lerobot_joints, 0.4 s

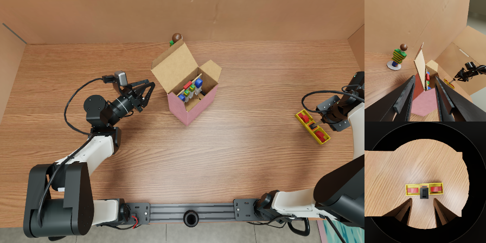R joints -33 96 74 -46 13 27, 299 -494 129, 19 -38 -91, -89 -45 0, 45. L joints 2 92 35 56 47 -35, 400 133 215, 69 -72 0, -59 -56 58, 39. Camera 55 32 784, 35 -1 -94, -3 -100 0
{"right_j1.pos": -33.0, "right_j2.pos": 96.4, "right_j3.pos": 73.9, "right_j4.pos": -46.2, "right_j5.pos": 12.7, "right_j6.pos": 27.1, "right_grip.pos": 48, "left_j1.pos": 1.8, "left_j2.pos": 91.8, "left_j3.pos": 34.6, "left_j4.pos": 56.1, "left_j5.pos": 47.3, "left_j6.pos": -34.6, "left_grip.pos": 42}

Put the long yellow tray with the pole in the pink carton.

{"right_j1.pos": -33.9, "right_j2.pos": 98.7, "right_j3.pos": 70.2, "right_j4.pos": -42.1, "right_j5.pos": 10.2, "right_j6.pos": 25.2, "right_grip.pos": 47, "left_j1.pos": 1.8, "left_j2.pos": 91.8, "left_j3.pos": 34.6, "left_j4.pos": 56.1, "left_j5.pos": 47.3, "left_j6.pos": -34.6, "left_grip.pos": 43}
